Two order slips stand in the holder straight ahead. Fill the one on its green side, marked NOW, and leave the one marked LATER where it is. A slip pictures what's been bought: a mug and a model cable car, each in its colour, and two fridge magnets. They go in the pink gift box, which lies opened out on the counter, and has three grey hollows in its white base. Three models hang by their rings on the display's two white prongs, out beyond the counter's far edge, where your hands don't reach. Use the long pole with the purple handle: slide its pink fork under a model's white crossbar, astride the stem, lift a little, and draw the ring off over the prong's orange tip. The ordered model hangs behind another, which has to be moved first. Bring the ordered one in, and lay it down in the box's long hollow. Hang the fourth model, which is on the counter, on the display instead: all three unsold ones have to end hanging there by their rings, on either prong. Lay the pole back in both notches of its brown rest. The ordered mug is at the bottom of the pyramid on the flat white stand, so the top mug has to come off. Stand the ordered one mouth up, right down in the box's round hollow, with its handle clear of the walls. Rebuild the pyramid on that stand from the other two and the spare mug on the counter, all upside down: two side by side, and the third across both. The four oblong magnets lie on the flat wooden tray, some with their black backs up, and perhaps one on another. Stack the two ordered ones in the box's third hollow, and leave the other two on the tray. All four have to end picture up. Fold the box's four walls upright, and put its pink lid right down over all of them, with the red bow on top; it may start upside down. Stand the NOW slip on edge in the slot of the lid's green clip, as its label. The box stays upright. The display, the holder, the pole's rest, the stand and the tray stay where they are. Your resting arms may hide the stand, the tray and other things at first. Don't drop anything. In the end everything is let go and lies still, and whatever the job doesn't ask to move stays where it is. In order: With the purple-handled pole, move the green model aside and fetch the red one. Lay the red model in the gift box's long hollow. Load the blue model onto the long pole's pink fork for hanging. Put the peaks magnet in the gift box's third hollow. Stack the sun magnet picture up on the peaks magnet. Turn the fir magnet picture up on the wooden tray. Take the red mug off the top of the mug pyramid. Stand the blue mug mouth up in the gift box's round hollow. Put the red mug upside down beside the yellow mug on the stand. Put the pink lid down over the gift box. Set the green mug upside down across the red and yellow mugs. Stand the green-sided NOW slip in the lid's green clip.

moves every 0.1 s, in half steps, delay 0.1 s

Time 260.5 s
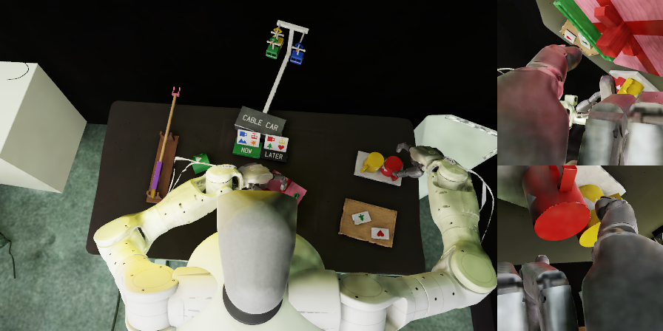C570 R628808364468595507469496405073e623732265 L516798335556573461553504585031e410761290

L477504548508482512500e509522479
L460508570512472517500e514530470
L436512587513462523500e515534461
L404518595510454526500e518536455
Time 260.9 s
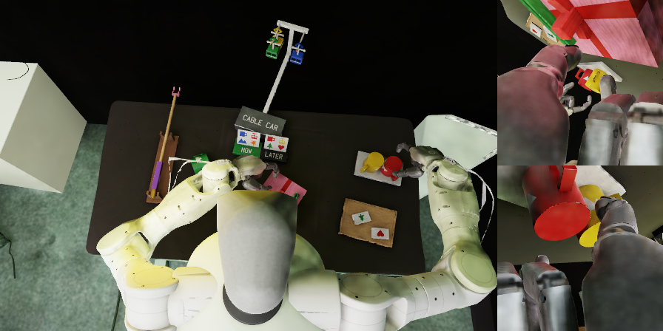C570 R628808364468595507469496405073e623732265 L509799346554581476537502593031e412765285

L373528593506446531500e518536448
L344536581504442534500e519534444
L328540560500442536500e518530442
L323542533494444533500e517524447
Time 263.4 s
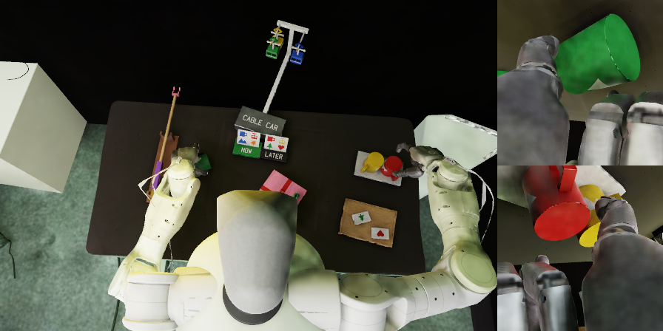C570 R628808364468595507469496405073e623732265 L451816365516599504461502592074e417776265

L502506501
L502506501
L503508500e492494504
L503508500e489494504
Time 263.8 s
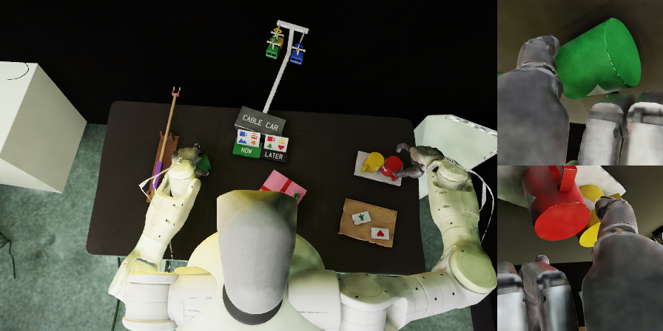C570 R628808364468595507469496405073e623732265 L452818365516599504461502592074e417776265

L499506502
L502506501
L502508501
L500504500
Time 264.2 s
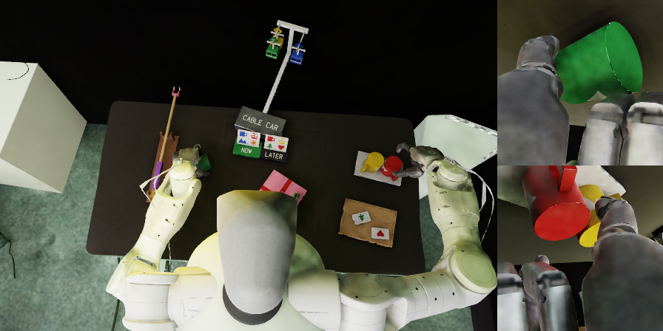C570 R628808364468595507469496405073e623732265 L452819365516599504461502592074e416775266

hold
hold
hold
L500500500500500500460
L500500500500500500460
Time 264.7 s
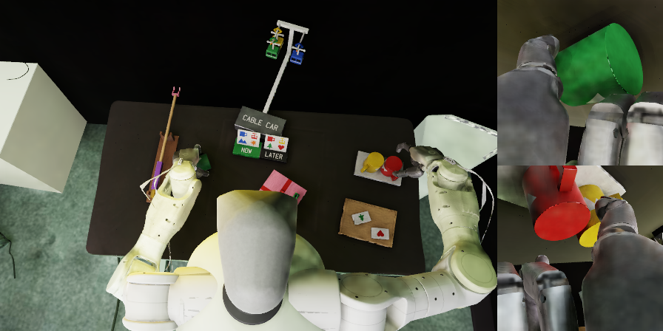C570 R628808364468595507469496405073e623732265 L452819365516599504461502592065e416775266

L500500500500500500460
L500500500500500500460
L500500500500500500460
L500490500
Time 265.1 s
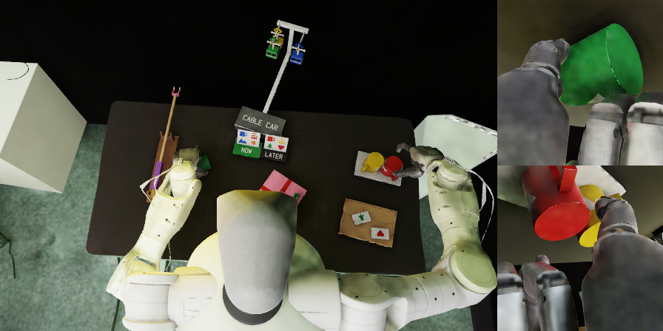C570 R628808364468595507469496405073e623732265 L452819365516599504461502592055e416775266

L500478500
L500474500
L500474500
L500486500
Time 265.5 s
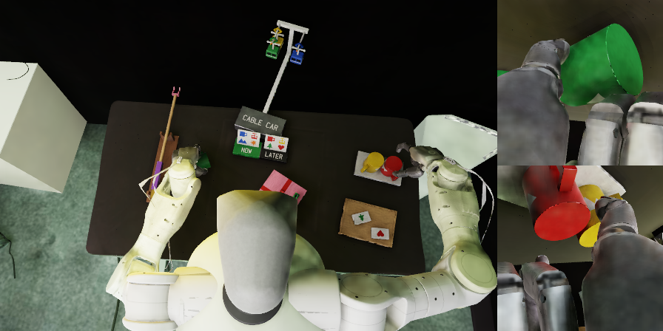C570 R628808364468595507469496405073e623732265 L452815365516599504461502592055e416775266

hold
hold
hold
L511500499499502494490e500500500
L545496495498508480490e506504499
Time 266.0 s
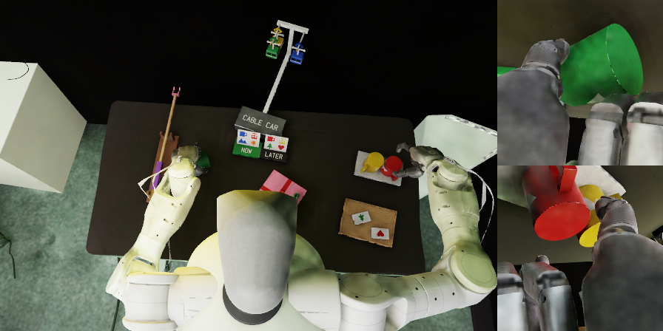C570 R628808364468595507469496405073e623732265 L452814365516599504462503592055e416775266

L588484488499518463490e515508497
L622466482501524444490e521510493
L646442473502528430490e526512493
L654410466504530421490e531514494
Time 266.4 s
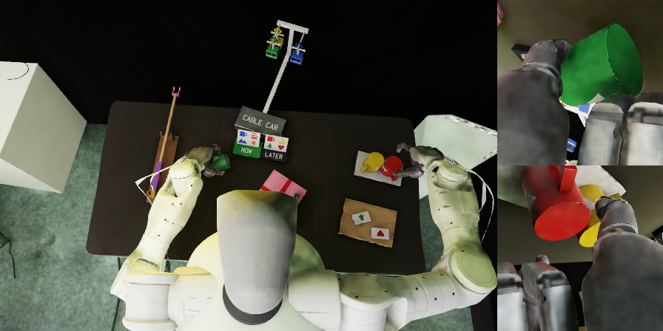C570 R628808364468595507469496405073e623732265 L472809362548588498478514597055e419776265

L648376462507532411490e533514493
L625348459512530407490e535514492
L593326456516526406490e537514491
L556318458519522405490e537512491
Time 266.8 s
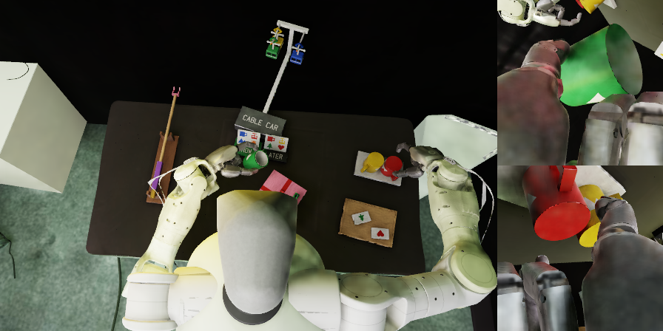C570 R628808364468595507469496405073e623732265 L500783354591539486511510599055e426779264

L520324462519516408490e537510491
L489340466520512417490e535508492
L468366470519506428490e529508492
L459394475514502440490e523506493
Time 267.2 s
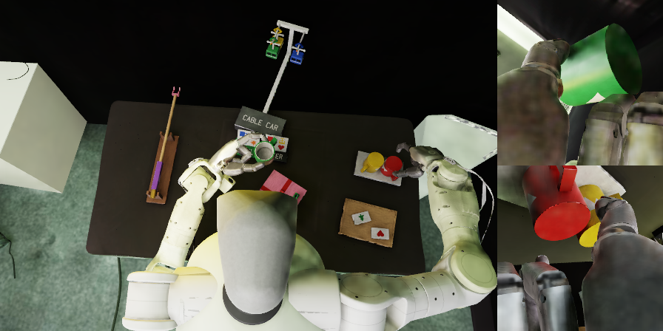C570 R628808364468595507469496405073e623732265 L504749347594478476521484596055e434781262

L461428482510502455490e519504495
L475460490507500475490e511502499
L491486498502500491490e503500500
L497496500
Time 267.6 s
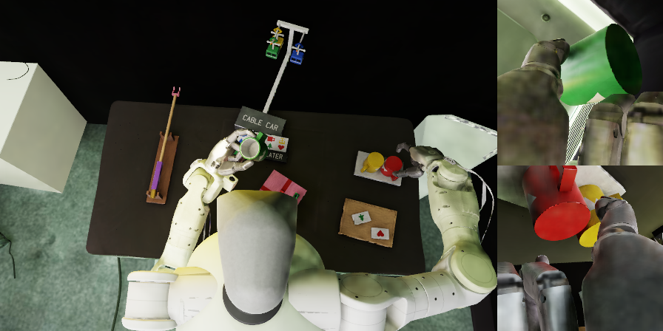C570 R628808364468595507469496405073e623732265 L499737344585455473515472595055e437782261

hold
hold
hold
R482502504501498506500e499504502
R426508513501494521500e493516509
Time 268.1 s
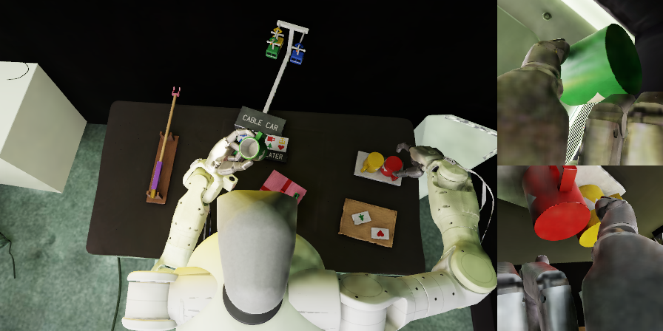C570 R627808364467594507469496405073e623733265 L498736344585454473515472595055e437782261

R353512518501486541500e484534518
R290504517500480558500e473550524
R245484512497476574500e464562530
R221454498496472586500e452570531
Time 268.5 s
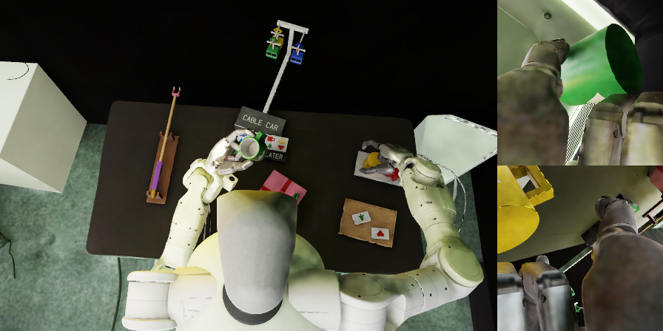C570 R591808368436577501483488402073e618740269 L498736344584454473515472595055e437782261

R217416480497470594500e444574529
R237380465495468600500e435576525
R274352454493468602500e427574521
R319338448493472599500e426566516
